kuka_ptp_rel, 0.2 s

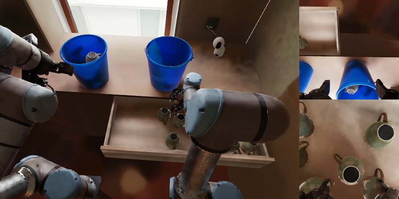R joints 87 -73 124 -141 -90 -23, 475 -189 4, 0 0 -100, -35 94 0, 88. L joints 72 -127 112 -102 -82 -16, 367 359 423, 48 -1 -88, 0 100 -2, 88. Camera -92 -13 946, 57 2 -82, 7 -100 2

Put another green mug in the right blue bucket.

R: PTP_REL {A1 -0.02, A2 1.31, A3 0.32, A4 -1.62, A5 -0.03, A6 -1.81}
